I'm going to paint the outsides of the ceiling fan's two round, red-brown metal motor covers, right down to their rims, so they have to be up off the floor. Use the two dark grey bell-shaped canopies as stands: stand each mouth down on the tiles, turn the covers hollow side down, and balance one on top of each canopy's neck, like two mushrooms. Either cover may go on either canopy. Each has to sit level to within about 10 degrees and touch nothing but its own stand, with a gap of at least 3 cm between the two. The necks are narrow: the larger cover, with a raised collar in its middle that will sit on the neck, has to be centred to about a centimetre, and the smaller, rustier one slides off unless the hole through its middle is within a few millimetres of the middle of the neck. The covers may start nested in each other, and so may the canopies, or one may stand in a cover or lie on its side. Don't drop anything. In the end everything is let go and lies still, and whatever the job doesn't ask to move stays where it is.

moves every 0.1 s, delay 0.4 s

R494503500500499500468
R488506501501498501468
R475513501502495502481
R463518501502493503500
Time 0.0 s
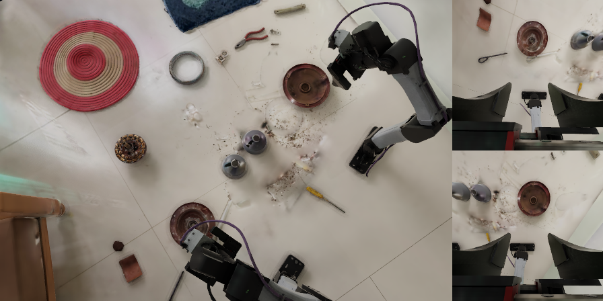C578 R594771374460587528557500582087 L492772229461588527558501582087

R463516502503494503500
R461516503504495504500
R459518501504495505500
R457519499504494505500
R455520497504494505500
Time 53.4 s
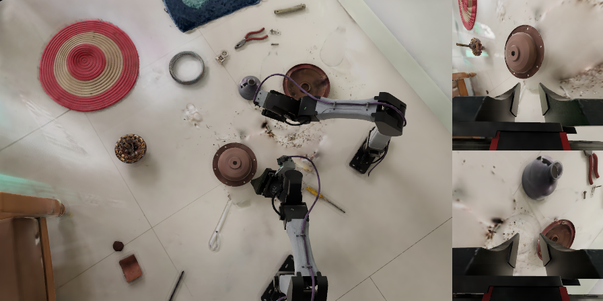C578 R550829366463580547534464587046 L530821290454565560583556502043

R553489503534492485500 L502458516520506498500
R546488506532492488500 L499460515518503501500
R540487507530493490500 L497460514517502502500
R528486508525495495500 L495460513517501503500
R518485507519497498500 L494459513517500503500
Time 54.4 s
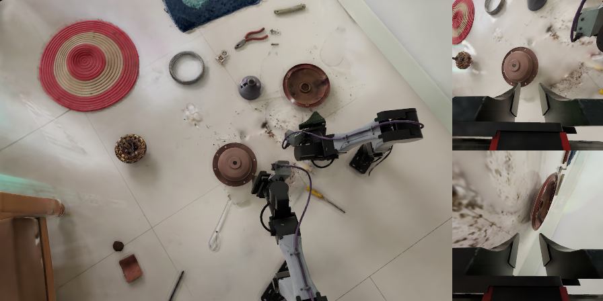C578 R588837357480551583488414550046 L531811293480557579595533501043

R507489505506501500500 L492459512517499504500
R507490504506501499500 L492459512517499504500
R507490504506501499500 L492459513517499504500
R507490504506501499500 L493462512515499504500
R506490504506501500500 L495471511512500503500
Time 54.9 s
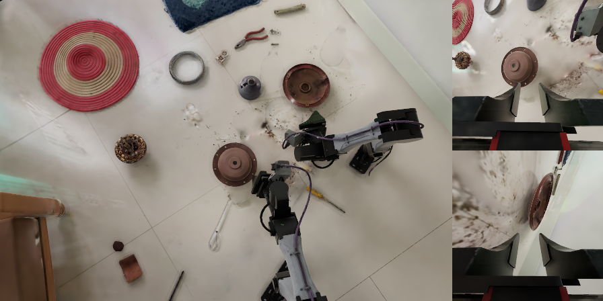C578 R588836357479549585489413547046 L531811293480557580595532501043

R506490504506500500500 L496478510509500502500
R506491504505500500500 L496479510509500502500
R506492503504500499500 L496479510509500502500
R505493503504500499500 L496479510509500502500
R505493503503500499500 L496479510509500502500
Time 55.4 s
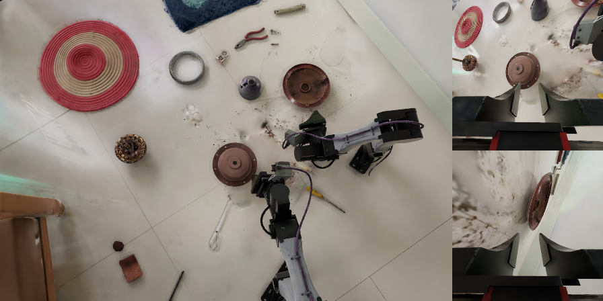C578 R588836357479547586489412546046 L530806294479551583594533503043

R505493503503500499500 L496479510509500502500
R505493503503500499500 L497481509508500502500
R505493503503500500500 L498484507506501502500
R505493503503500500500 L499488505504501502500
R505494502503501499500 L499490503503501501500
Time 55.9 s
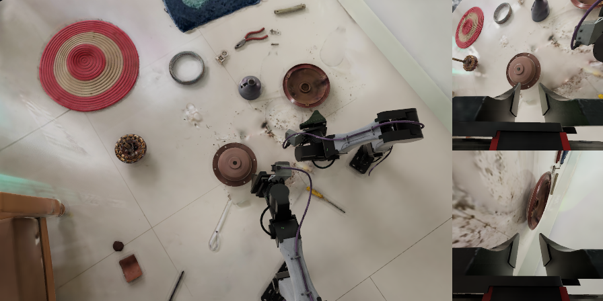C578 R589835358479547586489412545046 L530805294478551583594533504043

R504496502503501499500 L500491503503500501500
R504496502503501499500 L500492503
R503496502 L500492503
R503497502 L500493502
R503497502 L500493502
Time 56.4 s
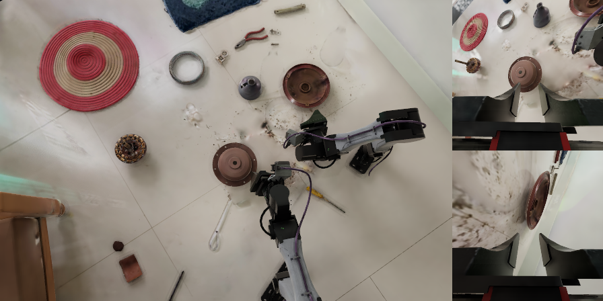C578 R589835358479546586490411545046 L529803295478547586594534506043

R503497502 L500493502
R503499504 L500494502
R503501506 L500494502
R504507511 L500494502
R504512516 L500494502
R504516520 L500494502
R501517521 L500494502
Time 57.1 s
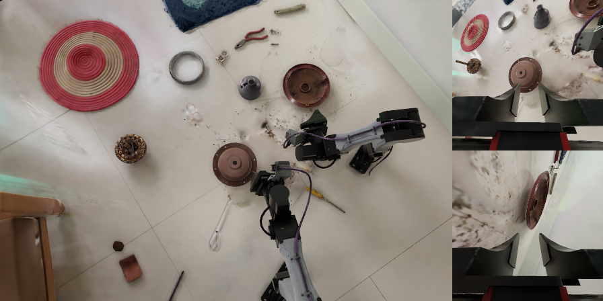C578 R589834358478546586490411545046 L529802296478546586594534506043

R499513515 L500495502
R496510513 L500495501
R495509513 L500496501
R497509511 L500496501
R498508511 L500497501
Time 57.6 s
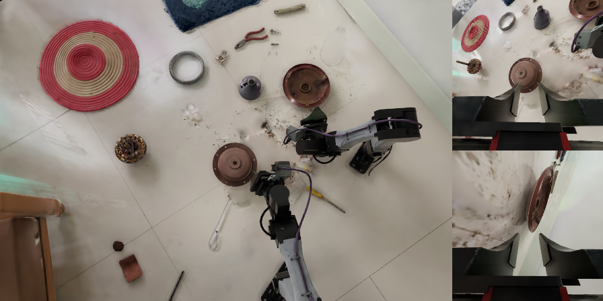C578 R591839363480544588489410543046 L529802296478545586594534506043

R497507509 L500497501
R498507509 L500497501
R499508509 L500497501
R499508510 L500497501
R500508509 L500497501
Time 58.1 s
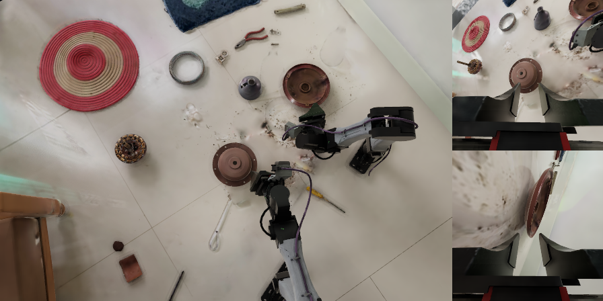C578 R589840367479543588490410541046 L529801296478545587594534506043

R500507508 L500497501
R500507506 L500498501
R500508505 L500498501
R501508503 L500498501
R502508502 L500498501
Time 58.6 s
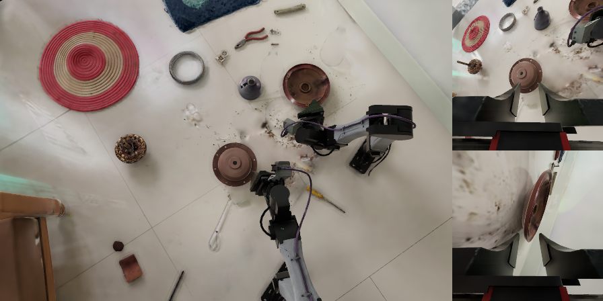C578 R588840370480543588490409541046 L529801296478545587594534506043

R502507502 L500498501
R503507502
R503508502
R503508502
R503507502
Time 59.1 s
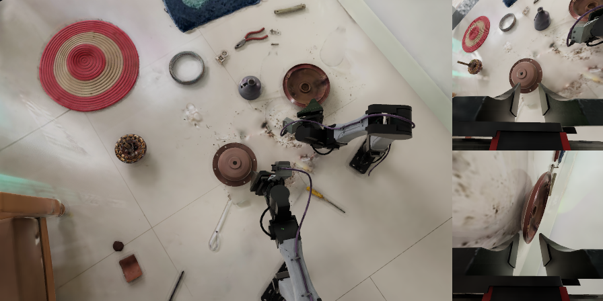C578 R587840372479543588490409541046 L529801296478545587594534506043

R503507502
R503508502
R503508502
R503507502
R503507502
R503508502
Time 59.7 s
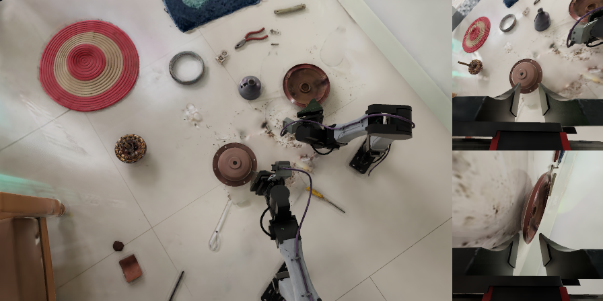C578 R587840372479542588490409541046 L529801296478544587594534507043

R503508502
R503508502
R503507502
R503507502
R503506501
R502506501
R502505501
R502505501
R502505501
R502505501
R502505501
R502505501
R502505501
R501504501
R500502500
hold
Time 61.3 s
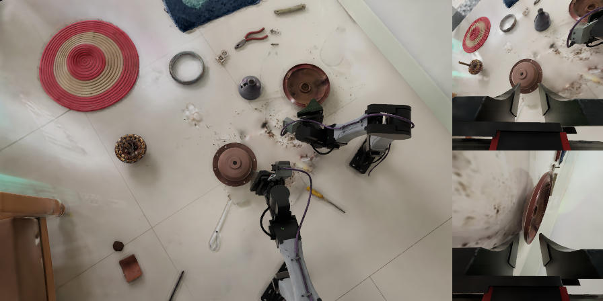C578 R588841372479543588489410542046 L529801296478544587594534507043

hold
hold
R500500500500500500460
R500500500500500500460
R500500500500500500472
R500500500500500500491
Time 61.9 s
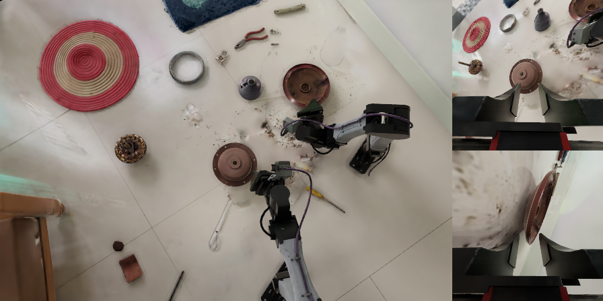C578 R588842372480544587488410543046 L529801296478544587594534507043

R500500500500500500491
R500500500500500500491
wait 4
R500493500
R500487500
R500470500
R500453500
R499440500
R498428502502502501492
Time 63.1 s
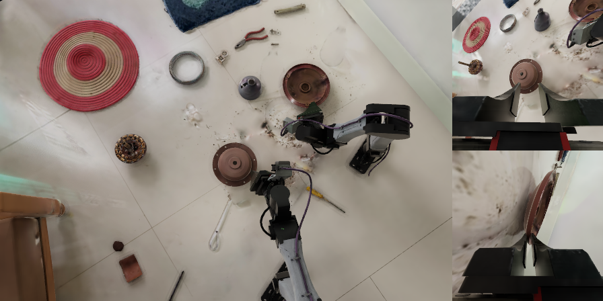C578 R588842372480544587488410543009 L529801296478544587594534507043

R495427499500501502492
R494429495497501503493
R488438488489500505493
R484446481482498507493
R481451477476499510493
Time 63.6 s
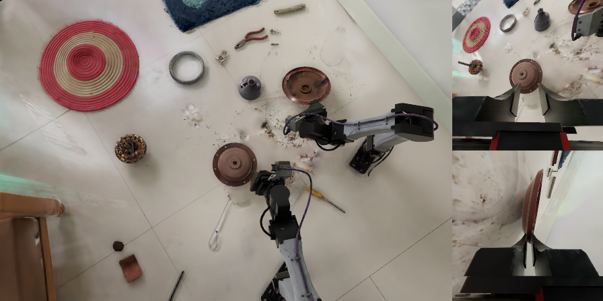C578 R587829371476550583486414548008 L529801296478544587594534507043

R480453475473500513493
R480452477471503514493
R479453479470506514493
R479457483470510512493
R478460482469511511493
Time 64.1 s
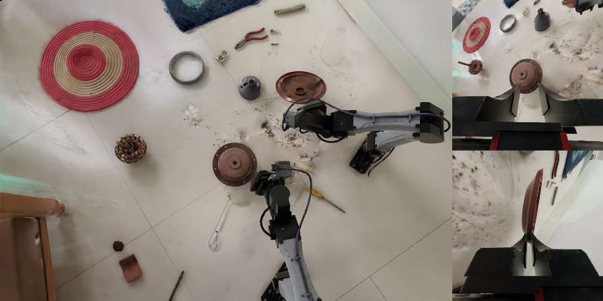C578 R580814365471565570487425564008 L529801296478544587594534507043

R479461483469514510493
R480459484469517509493
R481458487471520509493
R484459489472523509493
R488462492473525511493
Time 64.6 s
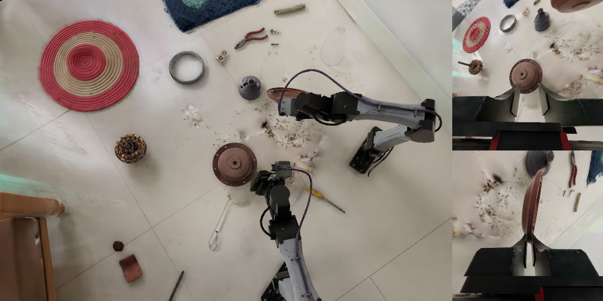C578 R569801357465585539502459591008 L529801296478544587594534507043

R491464495474526512493
R494466498475526515493
R493467500476526517493
R492469501476525521493
R490469503476523524493
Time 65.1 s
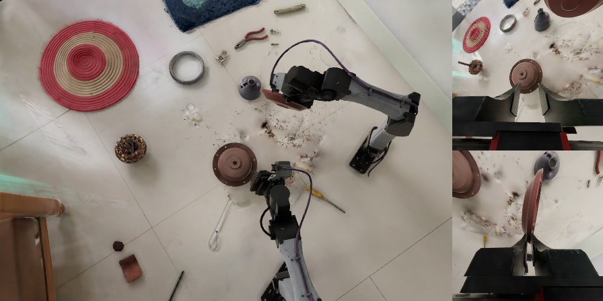C578 R561790356465592517529494595008 L529801296478544587594534507043

R488469504476521528493
R487467505477519532493
R487461505478516536493
R486453505479514540493
R484450505480511543495
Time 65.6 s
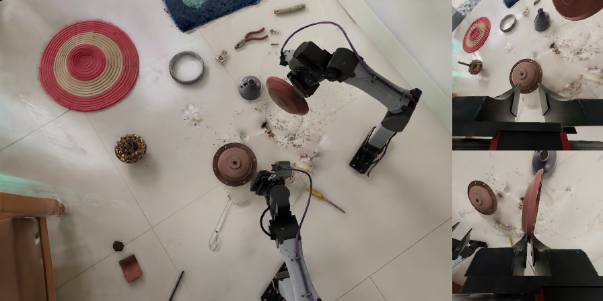C578 R561788362459591504560524577008 L529801296478544587594534507043

R483449505480509544494
R483449504481505544494
R484447503483503544494
R485445501486500542494
R487442499489498541494
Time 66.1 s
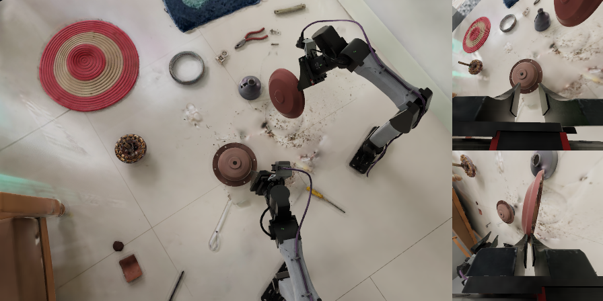C578 R564790368441581495570554547007 L529801296478544587594534507043

R489440497492495539494
R491439496494494538494
R494440494497493535494
R496441492499492533494
R498441491502491530494
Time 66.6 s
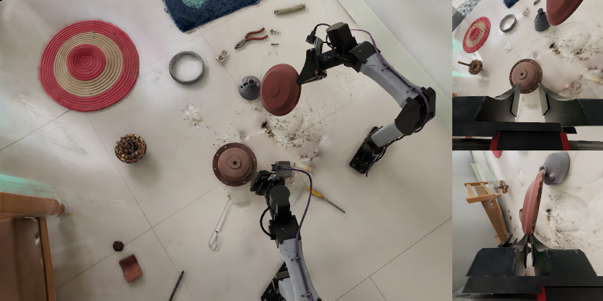C578 R563793376418556491555582515007 L529801296478544587594534507043

R500442490504491528494
R501443489505491527494
R503446488505490526494
R504448488506490525494
R504448489507490524494
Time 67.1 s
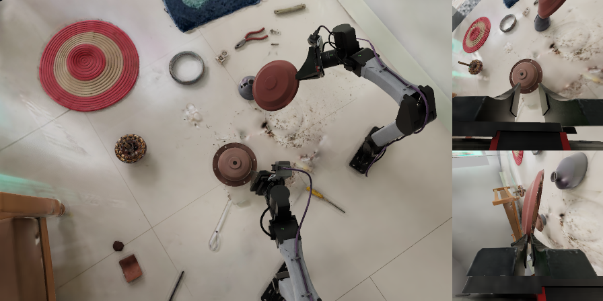C578 R561792380407537491537593501007 L529801296478544587594534507043

R505450489507490523494
R505452489507491522494
R506456490507491521494
R506460491507491520494
R501464495507491518494
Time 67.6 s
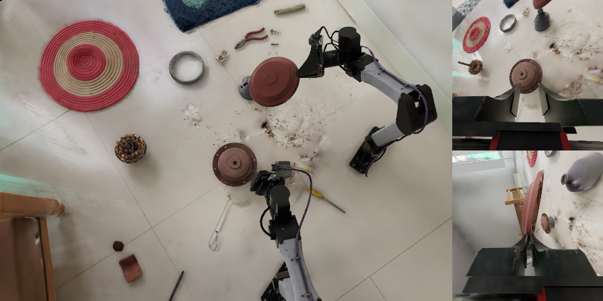C578 R562790381403523492524597495007 L529801296478544587594534507043

R497470499507492516494
R487476505508493513494
R478482510509494511494
R472488513510495509494
R468488514512495509494
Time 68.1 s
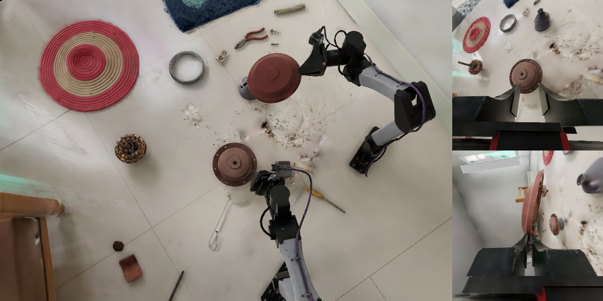C578 R562786383401506491507599491007 L529801296478544587594534507043

R470488512513496509494
R474491512513497510494
R479494510513498509494
R481495508513499509494
R483494505513499509494
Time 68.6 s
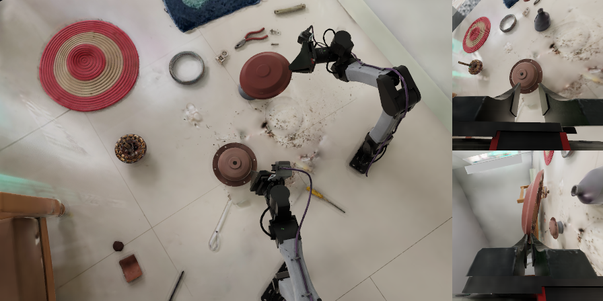C578 R554795389401504488505599487007 L529801296478544587594534507043

R484492504514498510494
R487491503515498511494
R488489502515498511494
R490483501515498511494
R491478500514497510494
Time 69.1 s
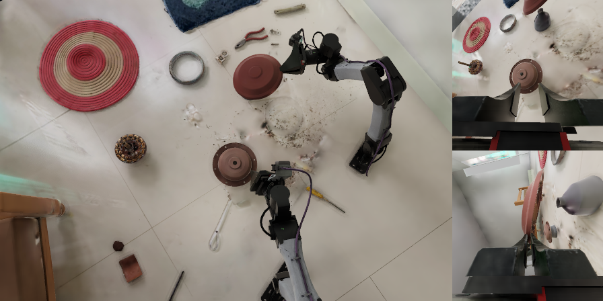C578 R549807393401504488506599485007 L529801296478544587594534507043

R491472499514497510494
R491470499513497510494
R491469499513497509494
R491470499512497509494
R491470499511497509494
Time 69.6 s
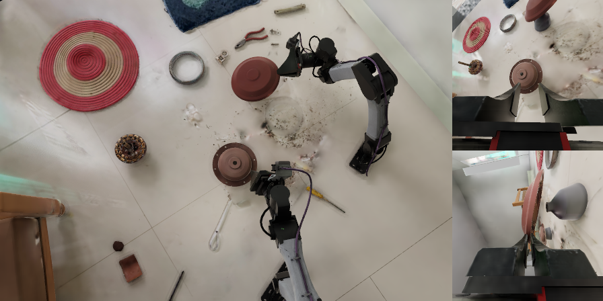C578 R548814394401504489505599487007 L529801296478544587594534507043

R491470499511497509494
R491471499511497508494
R491471499511497508494
R491471499511497508494
R491470499511497508494
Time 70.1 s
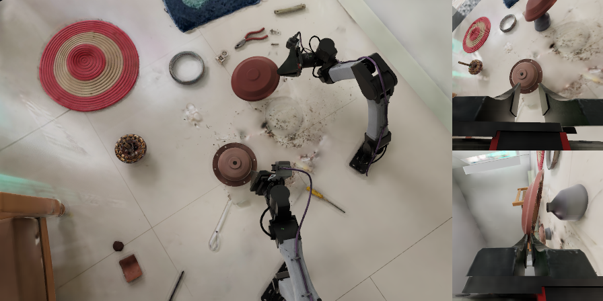C578 R548814394401503489504599489007 L529801296478544587594534507043

R491471499511497508494
R491471499511497508494
R491471499511497508494
R491471499511497508494
R491471499511497508494
R493473498510497508494
R497479498508498506494
R500486498505499504494
R501490498503499503494
R501490498503499502494
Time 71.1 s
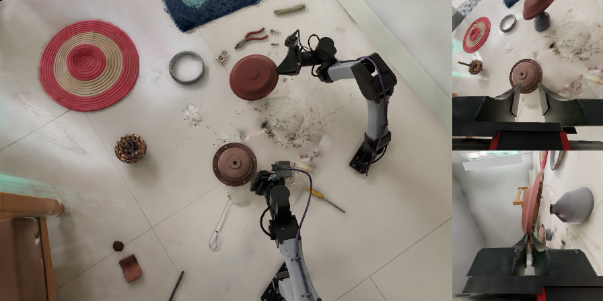C578 R546811394401501487501600493007 L529801296478544587594534507043

R501490498503499502494
R501491499503499502494
R501491499503499502494
R501494499503499502494
R501496499503499502494
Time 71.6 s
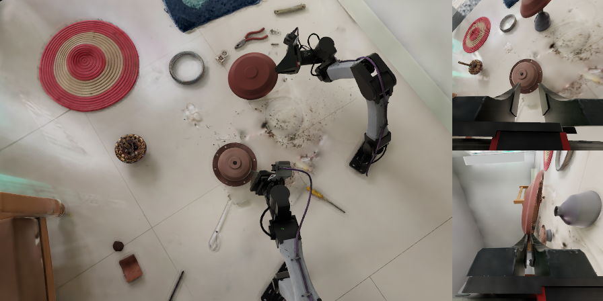C578 R545809394401498487499600496007 L529801296478544587594534507043

R502504499503499502494
R502511500503499502494
R503520500
R504524501
R504517501
R504512501503500502494
R504508501503500502494
R504509501503500502494
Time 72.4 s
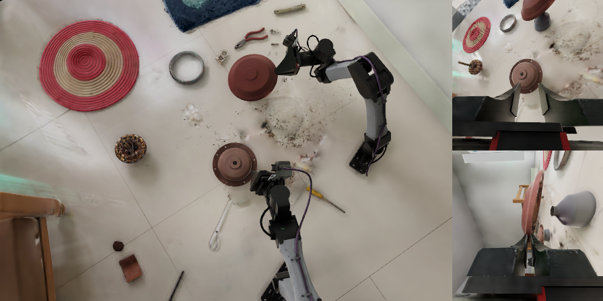C578 R546813394401498486499600497007 L529801296478544587594534507043

R504508501
R504508502
R504507502
R503508502
R503506502
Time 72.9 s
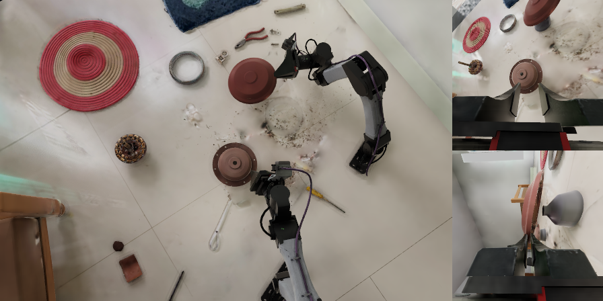C578 R546819393401498485499600497007 L529801296478544587594534507043

R503505502
R503503502
R503502502
R503501502
R503500502
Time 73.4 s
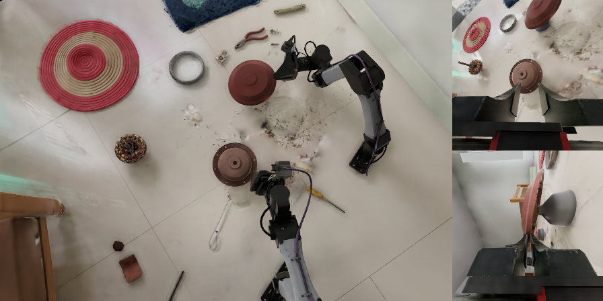C578 R546823393401498485499600497007 L529801296478544587594534507043

R503500502
R503500502
R503500502
R503500502
R503500502
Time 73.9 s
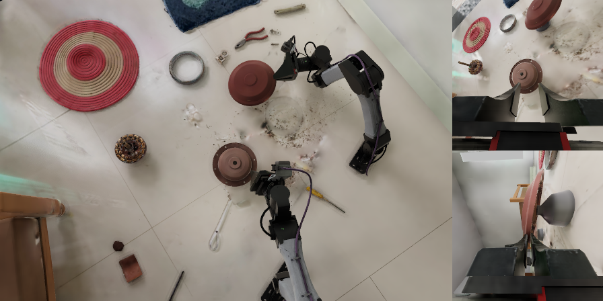C578 R546824393401498485498600497007 L529801296478544587594534507043

R503501502
R503501503
R503502504
R503502505
R503502505
R503502505
R502501504
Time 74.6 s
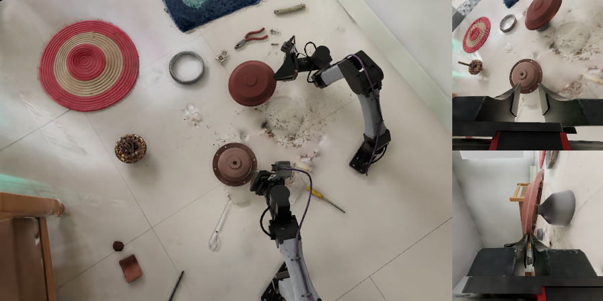C578 R546824393401497484497600499007 L529801296478544587594534507043

R502501504
R502500504
R502501504
R502501504
R502501504
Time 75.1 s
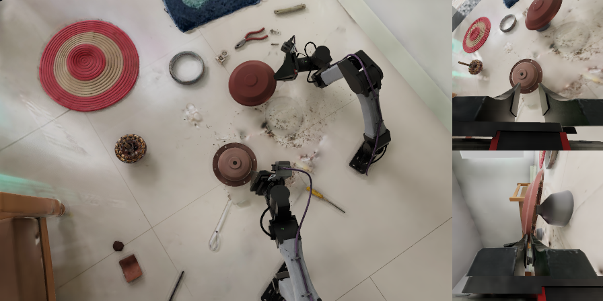C578 R546824393401497484497600499007 L529801296478544587594534507043

R502501504
R502500504
R502500503
R502500502
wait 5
R500501501
R500502500
R500503500
R500505500
R500507500
R500508500
R500509500
R500509500
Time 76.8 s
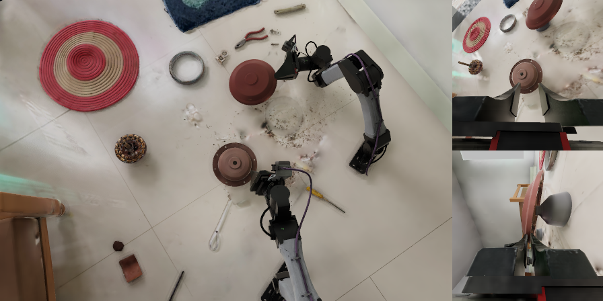C578 R547825394401497485497600499007 L529801296478544587594534507043

R499509501501500498494
R499511501501500497494
R500511500500500496494
R500514500499500494494
R500517500497500493494
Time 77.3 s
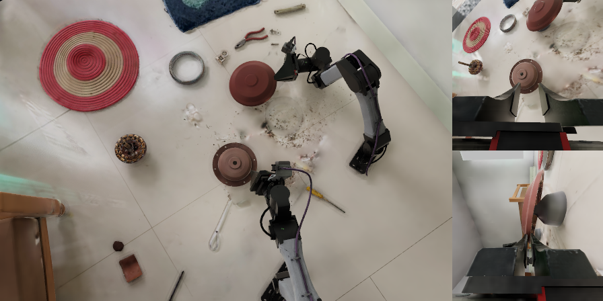C578 R547827394401497485497600499007 L529801296478544587594534507043

R500518500496501492494
R500517499496501492494
R501517499494501492494
R501516499493501492494
R501516499492501492494
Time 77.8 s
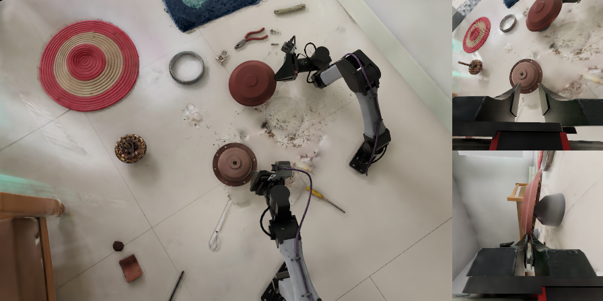C578 R547828394401497484497600504006 L529801296478544587594534507043

R501516499492501492494
R501516499492501492494
R501516498492501492494
R501516498491501492494
R501516498491501492494
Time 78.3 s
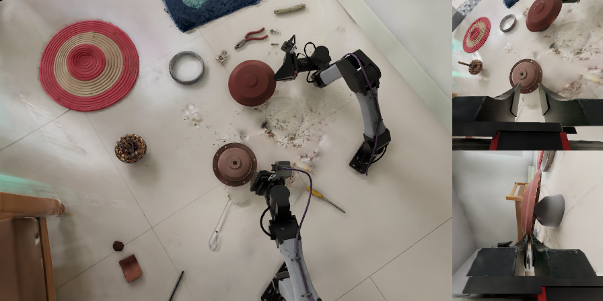C578 R547828394401498484497600507006 L529801296478544587594534507043

R501516499491501492494
R501516498491501492494
R501516498491501492494
R501516498491502492494
R501516498491502492494
R501516498491501492494
R501516498491501492494
R501515498491501492494
R501516498491501492494
R501516498491502492494
R501515498491501492494
R501516498491501492494
R501516498491502492494
R501516498491502492494
R501516498491501492494
R501516498491501492494
R501516498491501492494
R501516498491502492538
R501516498491502492538
R501514498492501493529
R502511498493501494500
R502510498493501494500
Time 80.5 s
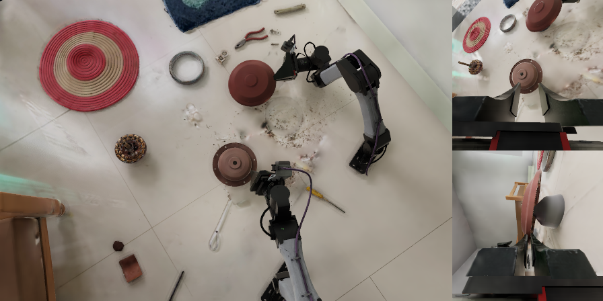C578 R547828394401498484497600507006 L529801296478544587594534507043

R501509498493501494500
R502509498494501495500
R501508498494501495500
R501508498494501495500
R501508498494501495500
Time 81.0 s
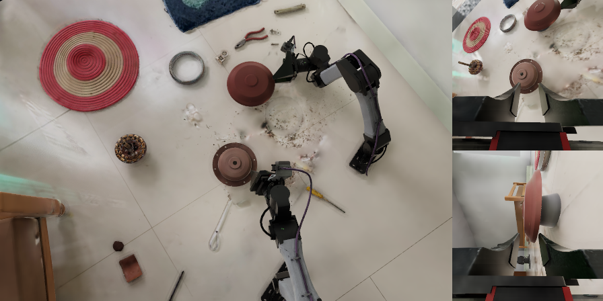C578 R547830395401500484499600505044 L529801296478544587594534507043

R501508498494501495500
R502508498494501495500
R502507498494501495500
R501507498494501496500
R501506498495501496500
R501505498495501496500
R501505498495501496500
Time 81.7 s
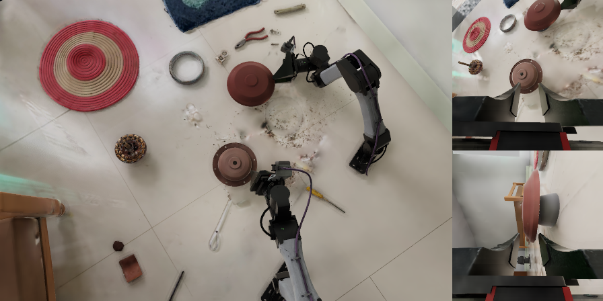C578 R547831395401501484500600504044 L529801296478544587594534507043

R502505498495501496500
R501505498495501496500
R501505498495501496500
R501505498495501496500
R501505498495501496500
R502504498495501496500
R501504498496501497500
R501503498496501497500
R501503498496501497500
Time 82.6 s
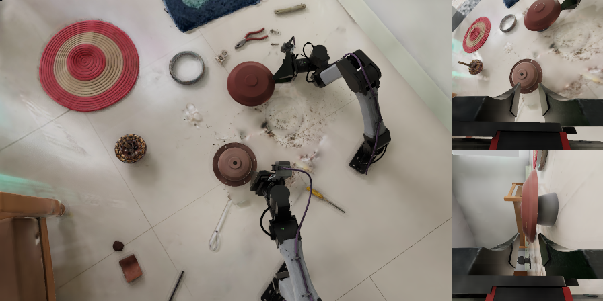C578 R547831395401502484501600503044 L529801296478544587594534507043

R502503498496501498500
R502503498496501498500
R501503498496501498500
R501503498497501498500
R501503498497500498500
R502503497496500498500
R506502498497500497500
R510502499497500497500
R521501500497500495500
R530500501497500494500
R538499500497499493500
R541499498497497493500
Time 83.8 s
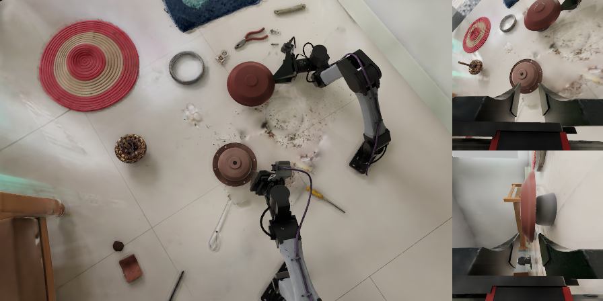C578 R547832395401503485502600502044 L529801296478544587594534507043

R539496494496495491500
R535492490495494489500
R528482486494494487500
R521474484494494485500
R514476485494494487500
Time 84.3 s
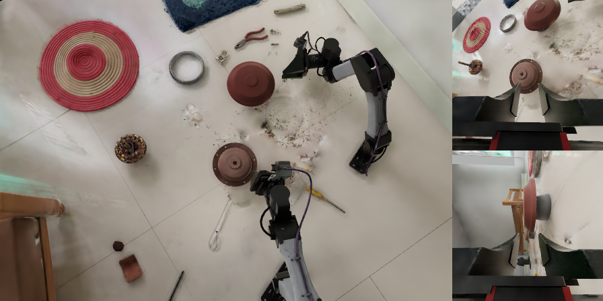C578 R559829400401508491507600505044 L529801296478544587594534507043

R511484484492495489500
R509499484490497491500
R508507485489498493500
R505506488491499495500
R503502492493499498500
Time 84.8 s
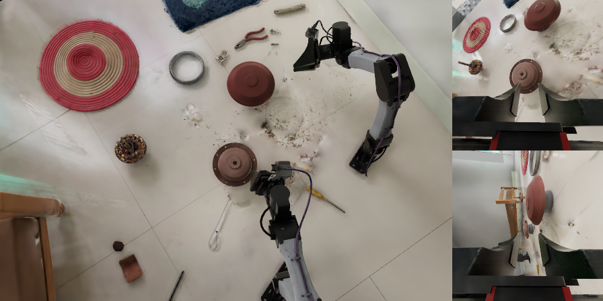C578 R567817401403521490520597512044 L529801296478544587594534507043

R502499493494499499500
R502498494495499499500
R502498494495499499500
R502498494495499499500
R502498493495498500500
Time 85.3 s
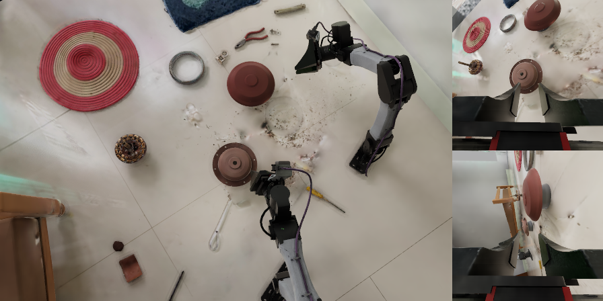C578 R568818399404526488526596507044 L529801296478544587594534507043

R502498494495498500500
R502497495496498500500
R501497495496498500500
R501496496496499501500
R501496496496499501500
R501496496496499501500
